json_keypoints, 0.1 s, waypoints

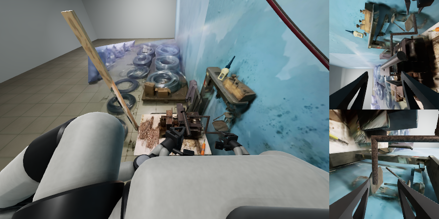R 394 -324 126, 87 18 -45, 46 -2 89, 50. L 313 -24 308, 69 -69 -22, -29 1 -96, 59. Base. Camera 62 61 741, 69 0 -72, -1 -100 -1
{"right": {"points": [289.2, -345.5, 180.0, 377.9, -323.7, 94.6, 410.2, -324.8, 156.7]}, "left": {"points": [229.8, 58.1, 334.3, 301.4, -23.7, 270.1, 324.3, -24.9, 345.3]}, "base": [0.0, 0.0, 0.000]}

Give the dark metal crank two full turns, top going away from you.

{"right": {"points": [288.0, -345.6, 178.7, 377.1, -323.2, 94.0, 409.0, -324.0, 156.0]}, "left": {"points": [229.0, 57.6, 333.2, 300.9, -24.1, 268.9, 324.3, -24.6, 345.1]}}
